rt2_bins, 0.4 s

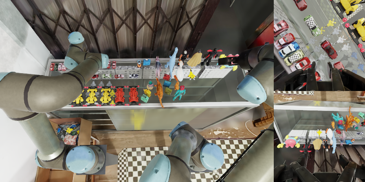R 379 -368 436, 48 0 -88, -1 100 -1, 87. L 594 358 52, 0 -1 -100, -84 54 0, 33. Camera -13 55 1033, 40 -2 -92, -2 -100 1

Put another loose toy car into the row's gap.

0 128 128 128 128 128 128 1 107 164 128 129 128 196 162
